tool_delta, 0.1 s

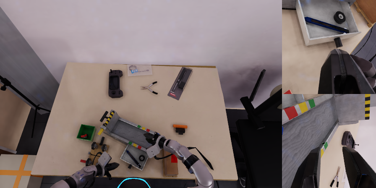R 24 953 262, -73 54 41, -35 -82 46, 30. L -131 1010 130, 75 60 29, 61 -44 -66, 0. Camera 1099, 0 88 48, 100 1 0

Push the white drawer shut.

R500500500500500500501 L486497515504499500500
